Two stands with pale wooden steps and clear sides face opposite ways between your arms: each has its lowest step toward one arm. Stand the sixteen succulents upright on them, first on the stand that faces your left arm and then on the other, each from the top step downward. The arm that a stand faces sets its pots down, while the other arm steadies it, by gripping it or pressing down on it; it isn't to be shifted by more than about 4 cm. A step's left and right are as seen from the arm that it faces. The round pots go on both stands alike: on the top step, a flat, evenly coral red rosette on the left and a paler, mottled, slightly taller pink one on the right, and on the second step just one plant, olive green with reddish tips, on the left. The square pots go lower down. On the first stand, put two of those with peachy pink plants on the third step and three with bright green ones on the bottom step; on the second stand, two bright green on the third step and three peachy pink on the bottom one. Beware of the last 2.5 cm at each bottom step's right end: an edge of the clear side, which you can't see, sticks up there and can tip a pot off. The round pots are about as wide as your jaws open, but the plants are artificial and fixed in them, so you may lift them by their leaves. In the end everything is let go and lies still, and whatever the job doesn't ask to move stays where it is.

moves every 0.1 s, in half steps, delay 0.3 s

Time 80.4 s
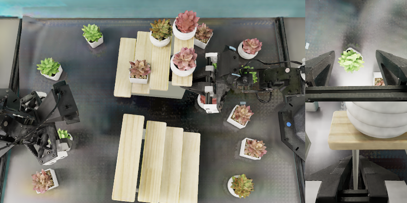C572 R525670314408538506507500600007 L454661277532594513542498409060

L447518443
L447520443506500503500
L447522443506498503500
L448522445506498503500
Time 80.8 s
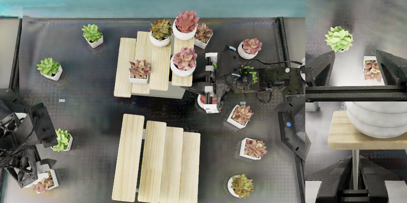C572 R525670314408538506507500600007 L444663265531594513545497411060

L455520452506500503500
L470514468507500502500
L480514472
L485512473
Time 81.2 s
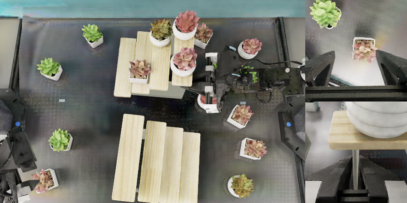C572 R525670314408538506507500600007 L435667255530594514547498412060

L487512471
L488510476
L492508480
L496504484
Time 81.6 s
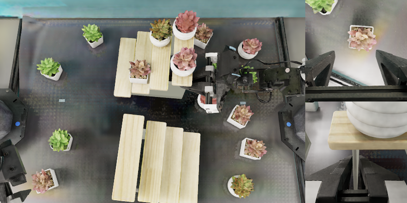C572 R525670314408538506507500600007 L431669250529594515548500412060

L502508493
L506512497
L507516499
L508516503
